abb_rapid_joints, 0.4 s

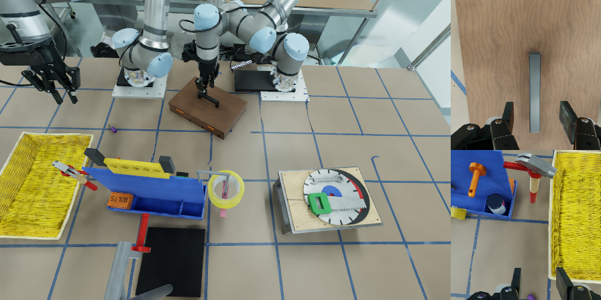R joints 55 -116 120 -111 -77 -38, 420 -427 314, 34 3 -94, 9 -100 0, 39. L joints -137 -87 -125 -58 91 75, 187 -19 141, 0 0 -100, -84 54 0, 50. Camera 860 13 813, -48 5 -87, 1 100 5
T_ROB_R: MoveAbsJ [55.4,-115.7,119.6,-110.8,-77.0,-38.3], vmax, fine, tool0;
T_ROB_R: g_MoveTo 39.3;
T_ROB_L: MoveAbsJ [-137.2,-87.4,-124.6,-57.8,90.5,75.3], vmax, fine, tool0;
T_ROB_L: g_MoveTo 50.0;

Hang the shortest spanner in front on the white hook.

T_ROB_R: g_MoveTo 38.8;
T_ROB_L: MoveAbsJ [-137.2,-87.1,-124.2,-58.5,90.7,75.2], vmax, fine, tool0;
T_ROB_L: g_MoveTo 50.4;
